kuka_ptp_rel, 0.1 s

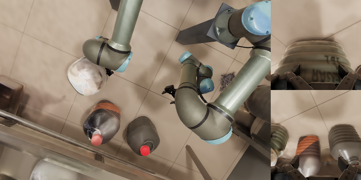R joints 256 -6 127 -255 -99 9, -479 -282 458, -62 30 -72, -43 -90 0, 88. L joints 277 24 74 -216 -112 35, -528 209 137, -47 32 -82, -55 -83 0, 87. Camera -314 85 1531, -18 -14 -97, 43 -90 5

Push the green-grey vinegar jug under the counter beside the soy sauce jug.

R: GRIP(87.6)
L: PTP_REL {A1 0.17, A2 0.05, A3 -0.13, A4 -0.01, A5 -0.03, A6 0.29}
L: GRIP(87.1)
